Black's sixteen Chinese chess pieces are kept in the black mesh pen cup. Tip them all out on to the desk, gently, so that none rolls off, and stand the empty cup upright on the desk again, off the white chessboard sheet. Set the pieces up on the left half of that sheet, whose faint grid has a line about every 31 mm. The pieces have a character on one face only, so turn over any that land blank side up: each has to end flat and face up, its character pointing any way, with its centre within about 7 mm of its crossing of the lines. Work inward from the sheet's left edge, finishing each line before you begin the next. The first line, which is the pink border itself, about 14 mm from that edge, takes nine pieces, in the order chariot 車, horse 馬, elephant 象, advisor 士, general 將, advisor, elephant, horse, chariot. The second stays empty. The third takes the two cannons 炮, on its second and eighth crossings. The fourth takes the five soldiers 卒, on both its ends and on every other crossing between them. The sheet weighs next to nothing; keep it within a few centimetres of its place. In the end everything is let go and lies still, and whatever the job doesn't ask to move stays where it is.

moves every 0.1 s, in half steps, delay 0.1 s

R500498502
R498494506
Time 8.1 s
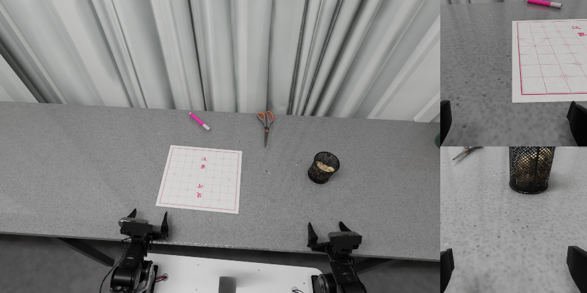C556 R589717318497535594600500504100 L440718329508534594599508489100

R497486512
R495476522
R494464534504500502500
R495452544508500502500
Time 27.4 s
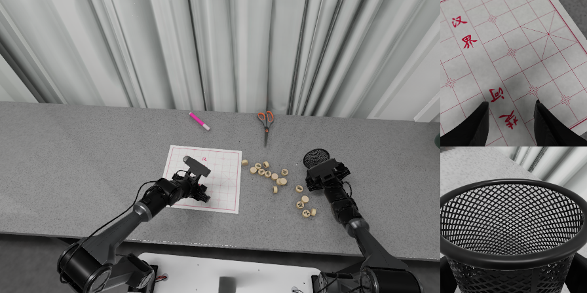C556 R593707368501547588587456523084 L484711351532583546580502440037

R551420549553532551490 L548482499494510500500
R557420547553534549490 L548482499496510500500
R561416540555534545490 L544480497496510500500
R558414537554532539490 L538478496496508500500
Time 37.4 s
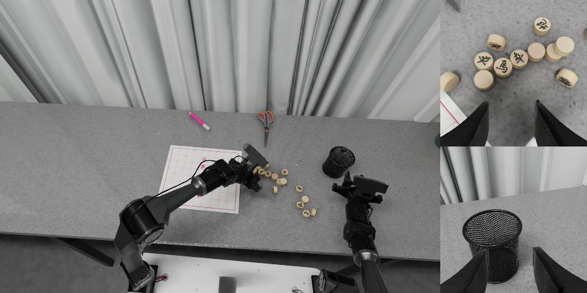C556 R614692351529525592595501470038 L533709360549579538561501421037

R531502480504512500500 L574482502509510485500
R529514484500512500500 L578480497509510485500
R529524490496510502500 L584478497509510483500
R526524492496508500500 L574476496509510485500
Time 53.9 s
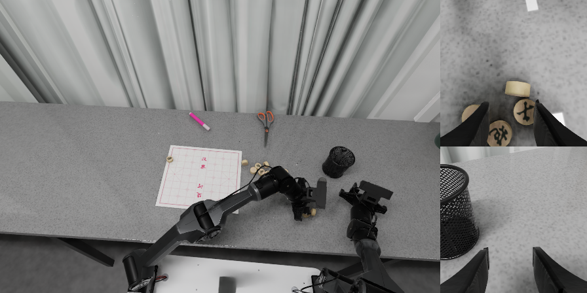C556 R626709348539541582590501456038 L579717332557582495475511404036

L501470476494504494500
L501474480496504494500
L499478484
L499486490
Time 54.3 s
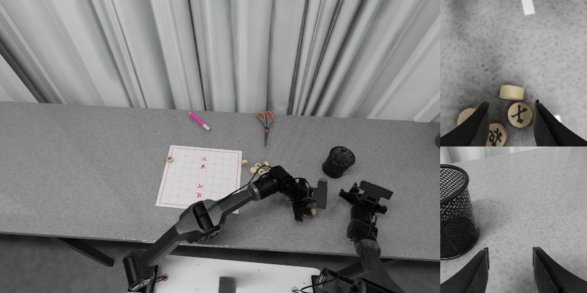C556 R626709348539541582590501456038 L579715330559581492474509404036

L500494496
hold
hold
hold
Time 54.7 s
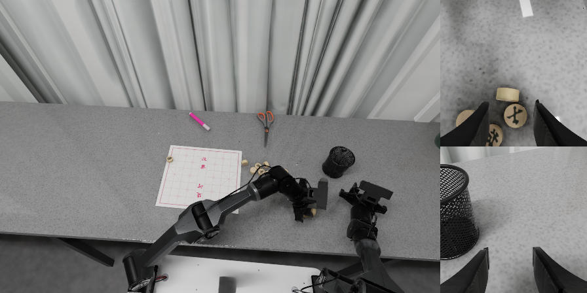C556 R626709348539541582590501456038 L579714329559580491474509404036

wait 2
L502506500
L504522496
L506528496
L508520498
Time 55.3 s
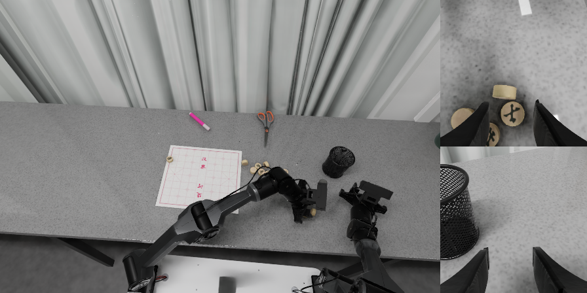C556 R626709348539541582590501456038 L579716329558581491473508404036

L508506502
L506496504
L504496504
L504496504
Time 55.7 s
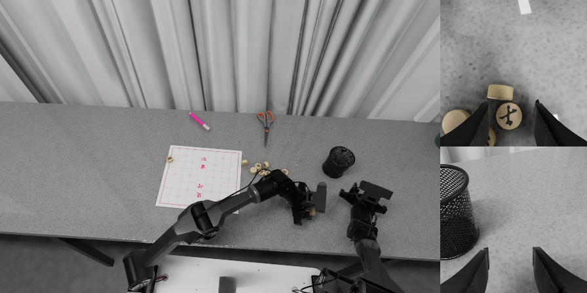C556 R626709348539541582590501456038 L579718328558581491473508404036

L504496504
L504498504
hold
hold
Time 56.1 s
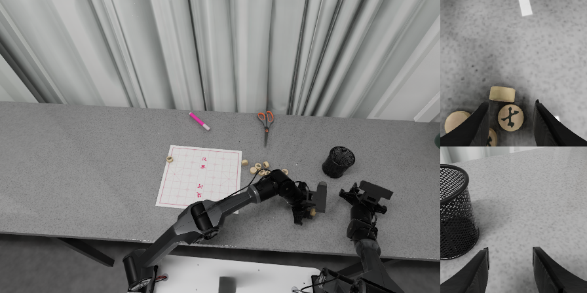C556 R626709348539541582590501456038 L580718328559580491473509404036

hold
L502514504
L502542506
L500556508
L498544506
L498520508
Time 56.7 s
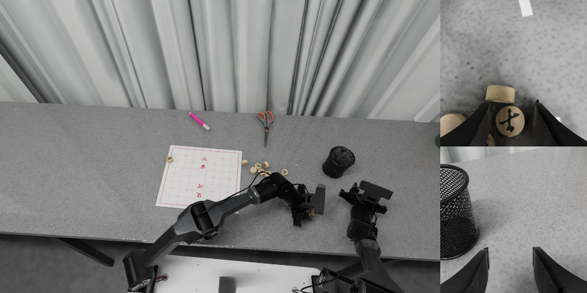C556 R626709348539541582590501456038 L580723328560580491473509404036

L496510508
L494508506
L494508506
L494510506
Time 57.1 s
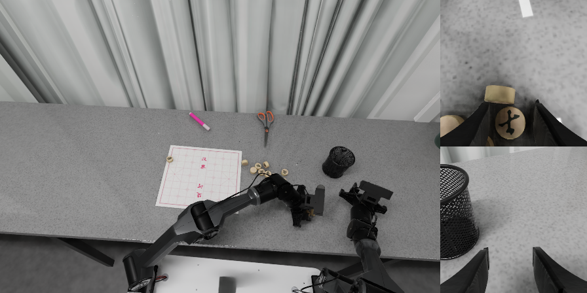C556 R626709348539541582590501456038 L580724328560580491473510404036

L496506506
L498504504
L498504502
hold
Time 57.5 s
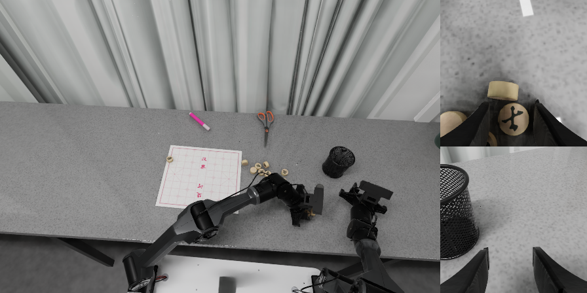C556 R626709348539541582590501456038 L580724329560580491474510404036

hold
L500502500500500502482
L500502500500500502482
L500502500500500502492
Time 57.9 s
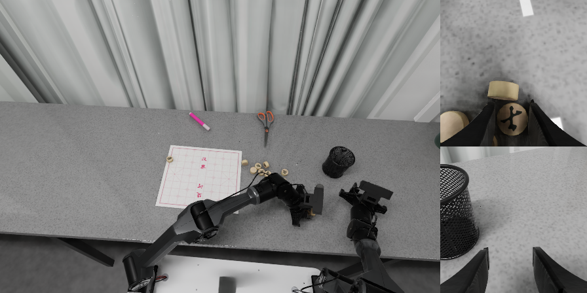C556 R626709348539541582590501456038 L580724329560580492474510404026

L498502498500502502495
L498502498500502502495
L498502498500502502494
L498480498500500500504
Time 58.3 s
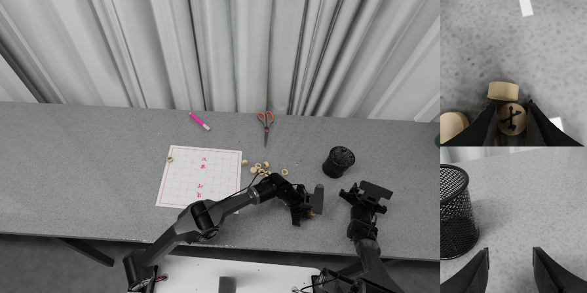C556 R626709348539541582590501456038 L580724329560580491473509404025

L498456498
L498438496
L498430494
L498454494
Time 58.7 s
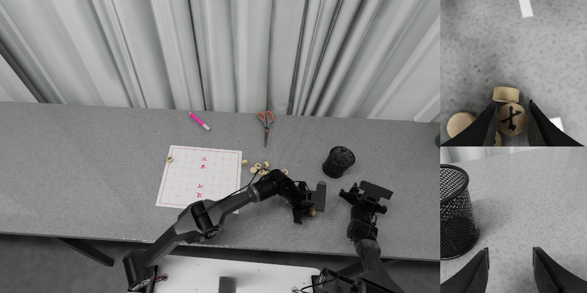C556 R626709348539541582590501456038 L580717329560580491473510404025

L498482494
L500500494
L502506496
L502502496
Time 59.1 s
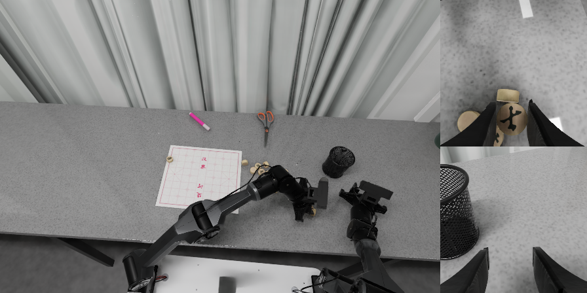C556 R626709348539541582590501456038 L580713329560580491473510404025

L502500496
L502498496
L502498496
hold
hold
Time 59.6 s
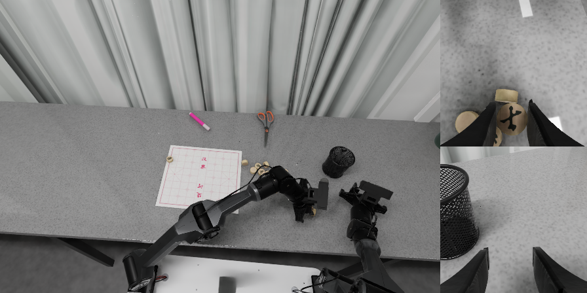C556 R626709348539541582590501456038 L580713329559580491473509404025

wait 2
R492492502502498500500 L486498527498490502500
R484486505504496502500 L473496554498482502500
R484484505 L471494558498480502500
R478480505504496504500 L462488572498476500500
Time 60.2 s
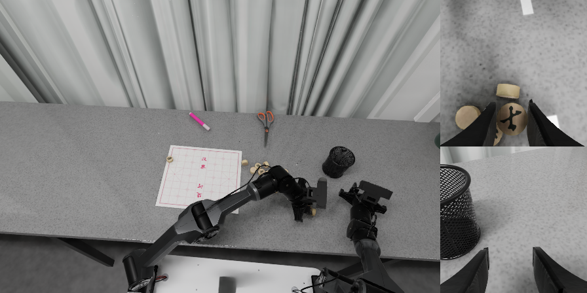C556 R625708349539541583590501457038 L578714331558581492477508403025

R476476507504494506500 L457486579500472500500
R478476507504494504500 L464486566500476498500
R477476509504494504500 L460486567500476498500
R473476510504492504500 L454488571500474498500
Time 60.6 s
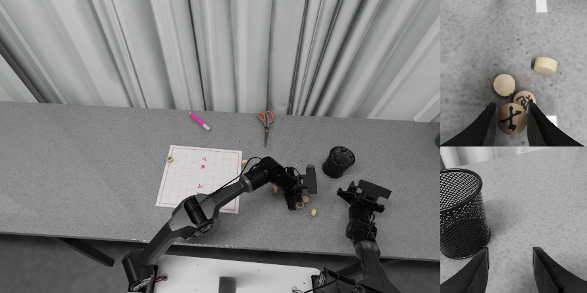C556 R622707349536541584591505459038 L572714342557582499490506401025

R477478509502492504500 L460488563500478500500
R475478510502492506500 L454488567500476500500
R471478510502492506500 L448490571500474500500
R475478510502492504500 L453492559502478500500
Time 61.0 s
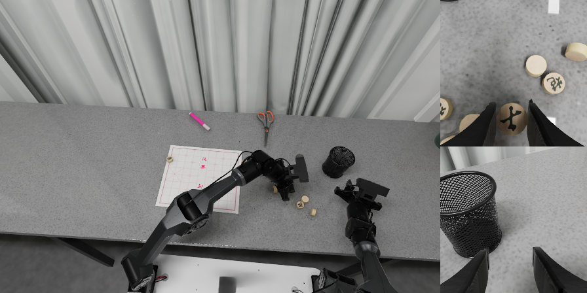C556 R619705350532542585592507462038 L565713351556583505502505400025

R474478508502492504500 L450492561502476498500
R470480508502492508500 L442492568502472500500
R474482506500494506500 L451494557502476500500
R452478507497488510500 L447494557502476500500
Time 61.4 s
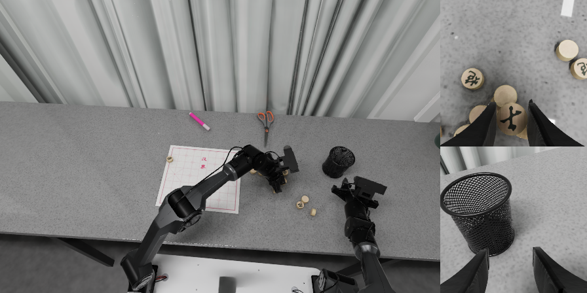C556 R615704351527543586593511465038 L557712359555583511515504401025

R430474508493484516500 L440494560500474500500
R430476508493484516500 L447496553502478500500
R444484503493490516500 L441496556502476500500
R454488499493492512500 L432498560502472500500
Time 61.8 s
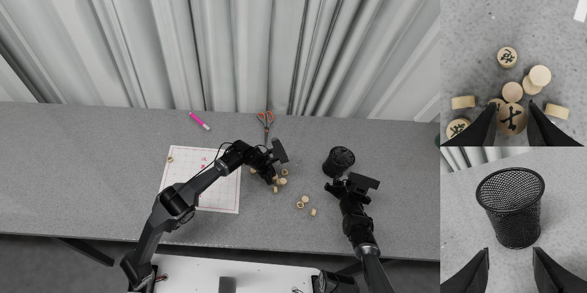C556 R606702352517548586595517472038 L549711366552583517527503404025

R466488498494494508500 L441498550502476500500
R468490498492494506500 L437498552502476500500
R464490496490494507500 L429500552502474500500
R470492496492494506500 L441502546502478500500
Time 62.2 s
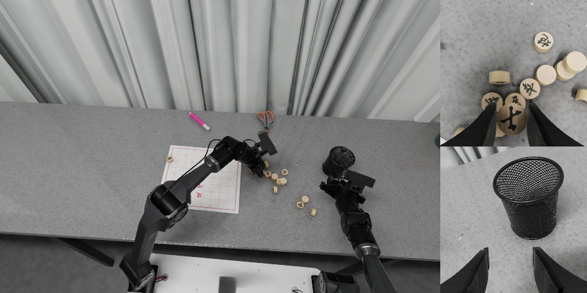C556 R600701352512553584594521474038 L539711373550584523539502408025

R470494496490496507500 L435502546502476502500
R468496494488496505500 L425502549502474502500
R472494494490496505500 L434504540502478502500
R475498491488498505500 L428504540502476502500
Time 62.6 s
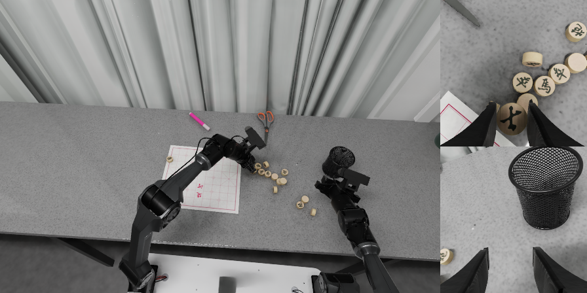C556 R595701352507558581594524475038 L529710378546584529551502414025

R473502492486496503500 L422506541502474502500
R475502491486498503500 L434506536502476502500
R477506491484498503500 L428508536502476502500
R477508489482500501500 L418510537502474502500
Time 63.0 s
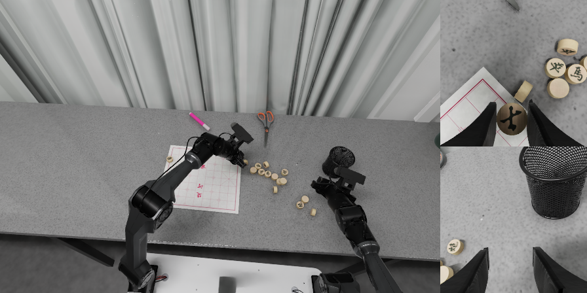C556 R591701351505562578593526474038 L518710382542584534561501421025

R481510491484500499500 L430510530504478502500
R483514491482502499500 L424510531504476502500
R485516489480502497500 L418510529504474502500
R489514489482502497500 L429512524502478502500
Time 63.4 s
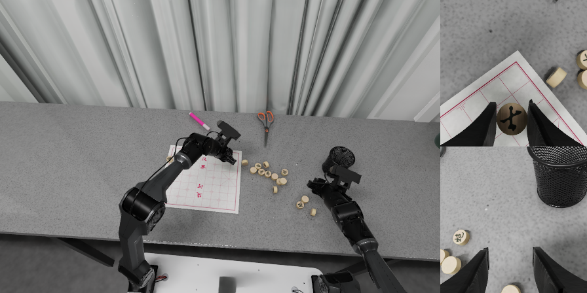C556 R587702350503567574592526472038 L507710385538584539571501430025

R489514489482502497500 L423514525502476502500
R489516487480502495500 L415516523502474504500
R491514489482502495500 L427516520502478504500
R493516486482504493500 L423516519502476504500
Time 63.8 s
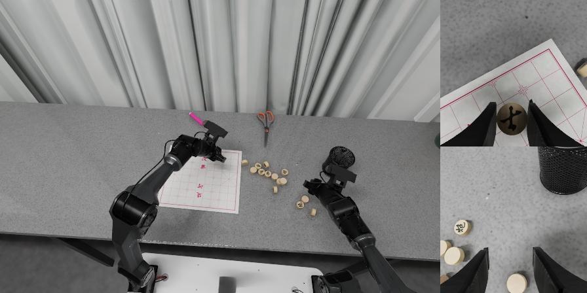C556 R584704349503573569592525469038 L496710387533584544580500440025

R493518486479504491500 L415518515502474504500
R497516486481504491500 L427518514502478504500
R499516486481504489500 L421520513502478504500
R501516484481506489500 L414520509502476504500
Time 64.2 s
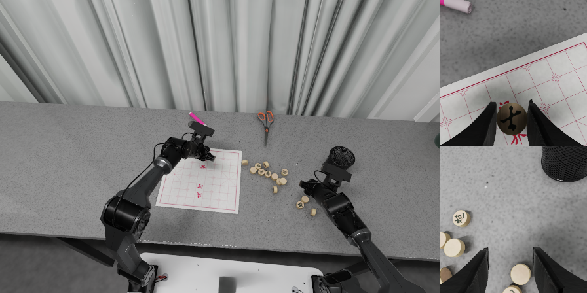C556 R582706348504577563591523466038 L484711387527584548587500451025

R503514486481506489500 L426520508500478504500
R505516484481506487500 L422522505500476504500
R503518484479506485500 L416524501500474504500
R507516484483506485500 L426526500500478504500
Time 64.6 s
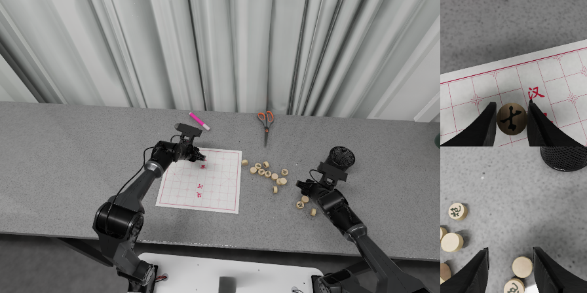C556 R580707347507581558591519462038 L473711386522583551593499463025

R509516483483506485500 L424526499502478504500
R511514483483506483500 L426526497502480504500
R511514483483506483500 L428526496500480504500
R515510483485506485500 L448524501500486506500
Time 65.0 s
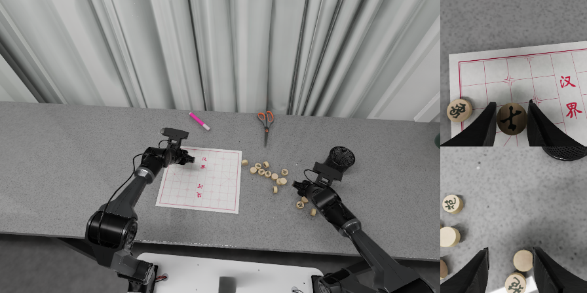C556 R578710346510584553590515459038 L462712384516583554597498475025

R517510485487506485500 L456524501500488506500
R517510485487504485500 L458526501500490506500
R517510485487504485500 L458526501498490506500
R519508485487504485500 L462524502498492506500
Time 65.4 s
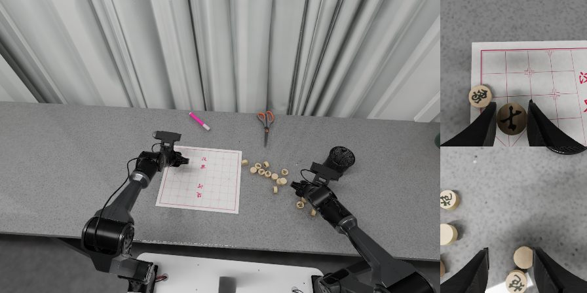C556 R577711346512586550590512458038 L457713382512582556598497482025

R521506485487504485500 L466524504498492506500
R521506485489504485500 L468524504498494506500
R521506485489504485500 L468526504498494506500
R521506485489504485500 L468526504498494506500
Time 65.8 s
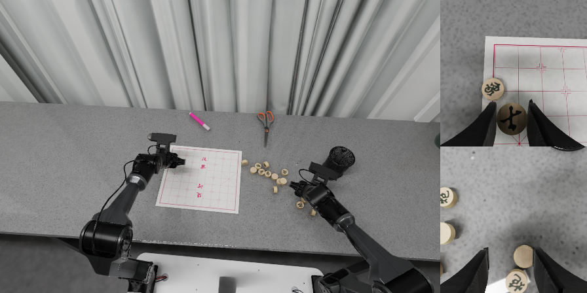C556 R577712346513587548590510457038 L453713380510582556599497486025

R521506483489504485500 L470524504498494506500
R521502483489504485500 L476524507498498506500
R521500485491502485500 L483522509498500506500
R523500485491502485500 L485522511498500508500
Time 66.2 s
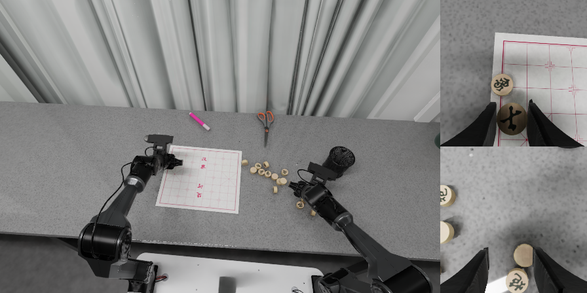C556 R577713346514587547590509456038 L451714380509582557599497489025

R523500485491502487500 L487522509496500506500
R519502487491504489500 L487522509496500506500
R513502489494502492500 L489522509496502506500
R510502493496502494500 L491522509498502506500
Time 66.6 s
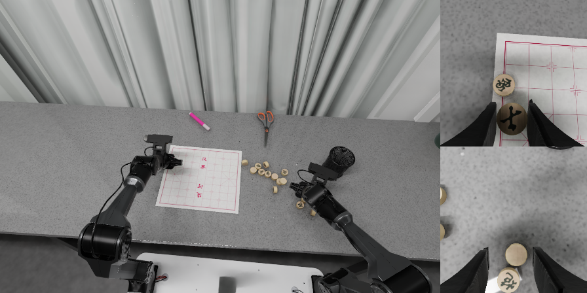C556 R579713345518588544590504456038 L450714380508582557599497490025

R506500496 L492518506
L496514504
L498508502
hold
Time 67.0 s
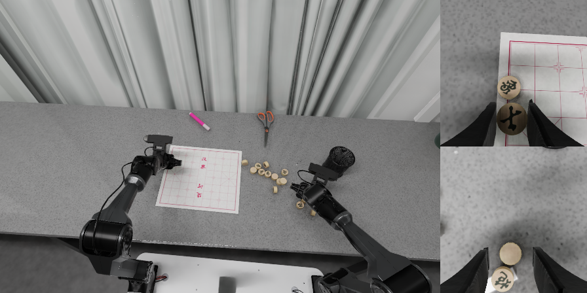C556 R580713344520588543589501455038 L449716381507582556599499489025

hold
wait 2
R500520502
R500536504
R500534504
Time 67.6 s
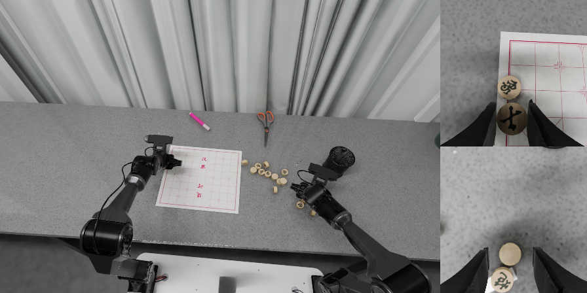C556 R580713344521588543589501455038 L449716381507582556599499489025

R500536502 L498512500
R500534502 L496522500
R500532500 L496524500
R500530498 L498520502
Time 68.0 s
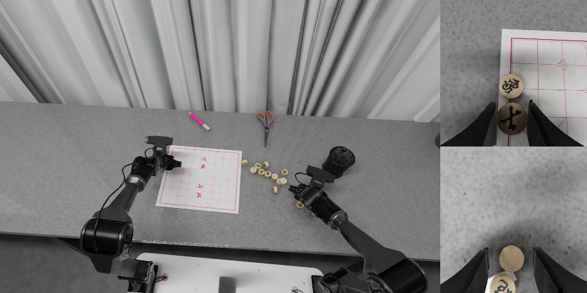C556 R580718345521588543589501455038 L449718381506582556599500489025

R500528498 L500516502
R500526498 L502516502
R500520498 L502512500
R500520496 L502512500
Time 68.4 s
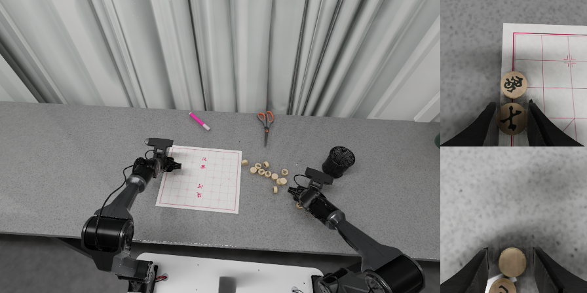C556 R580722345521588543589501455038 L448721381506583556599501488025

R500522496 L502512500
R500518496 L502510500
R500516496 L502506500
R502514494 L502504502
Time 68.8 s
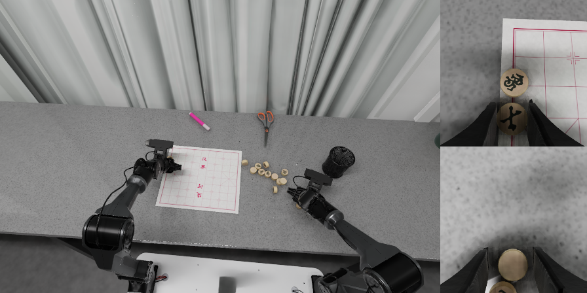C556 R580724345521588543589501455038 L448723381506582556599501488025

R502512494
R500510494
R500508494
R502508494
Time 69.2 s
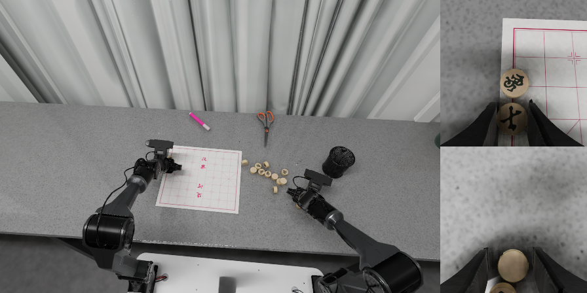C556 R580724345521588544589501455038 L448724381506582556599501488025

R502508494
R500506496
hold
hold
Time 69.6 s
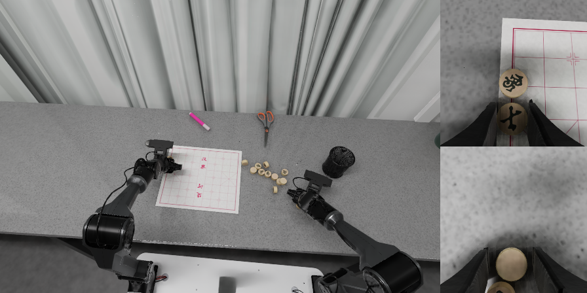C556 R580725345521588543589501455038 L448724381507582556599500489025

R500500500500500500481 L500500500500500500514
R500500500500500500481 L500500500500500500513
R500500500500500500490 L500500500500500500507
R500500500500500500494
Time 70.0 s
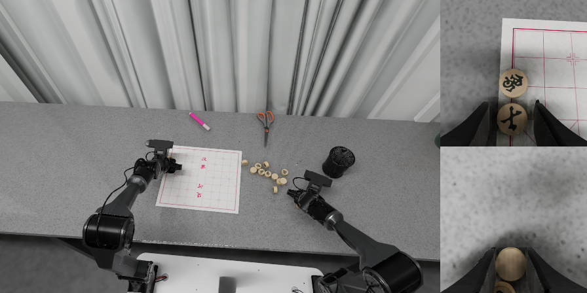C556 R580725345521588543589501455025 L448724381507582556599499489036

R500500500500500500494
R500500500500500500494
R500476500500500500504 L500466498
R500454498 L502432498
R500446498 L502438498
R500452498 L500456496
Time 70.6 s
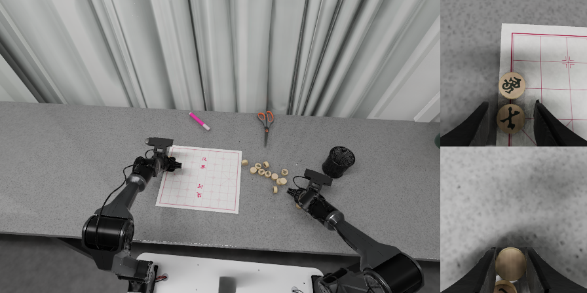C556 R580723345521588543590501456025 L449719381507583556599499489036

R500464498 L498480494
R498468500 L498486496
R500468500 L498486498
R500468500 L498486498
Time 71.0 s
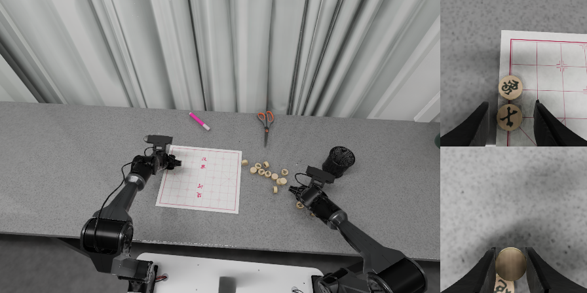C556 R580718344521588542589500455025 L449717381507583556599499489036

R500470500 L498488498
R500476500 L500492498
R500482502
R500486502
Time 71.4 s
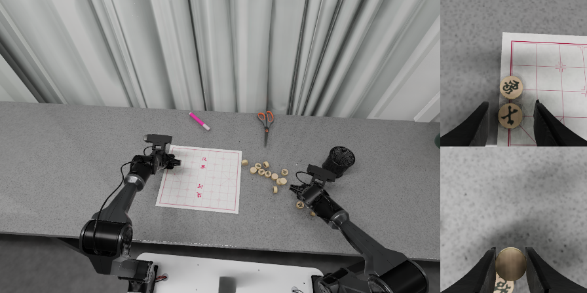C556 R580716344521588542589500455025 L449715381507583556599499489036

R500486502
R500486502
R500486502
R500488502
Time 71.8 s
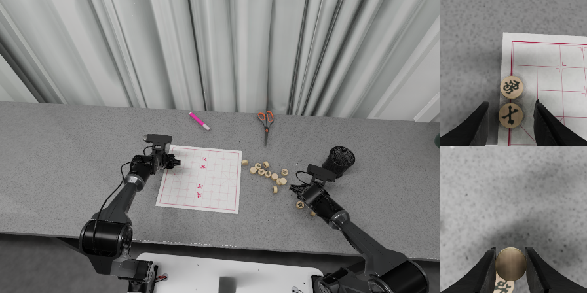C556 R580715344521588542590500456025 L449715381507583556599499489036

R500494500
hold
hold
hold
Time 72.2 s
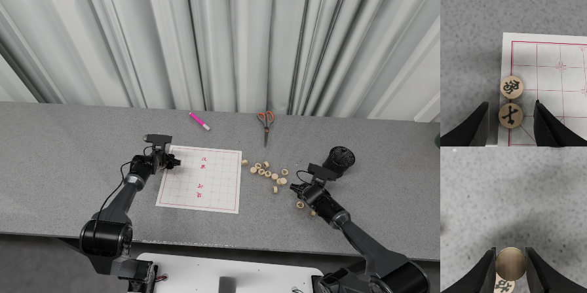C556 R579714344521588543590501455025 L449715381507583556599499489036

R485496513508496506500 L511502491493492488505
R469492524515490513500 L525504482488486475505
R454490533521486519500 L536506474484480465500
R444492537523482521500 L544508471482478461500
R440494536523480521500 L550508469477478459500
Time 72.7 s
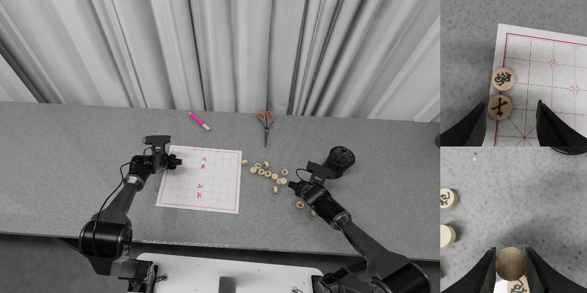C556 R576713348514586550591509459025 L451716378512584552599488497041

R438496534521480521500 L552508467475480459500
R434494534521480521500 L556506467475482459500
R430492532523480523500 L558502468475482459500
R428492530521480523500 L560498466475482457500
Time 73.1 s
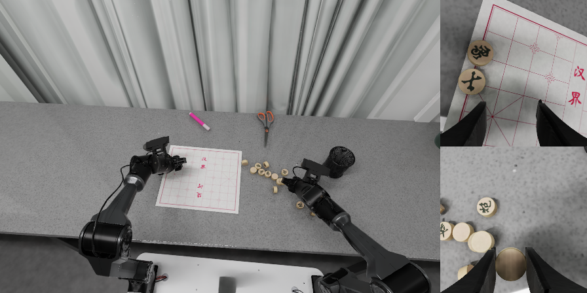C556 R568711353501580560592523469025 L458716374523586545594468512041

R428492528522480525500 L562496466473484458500
R428490528522480525500 L564494464473484458500
R425488527522478525500 L566494464471486458500
R423486523522478527500 L568490464469486456500
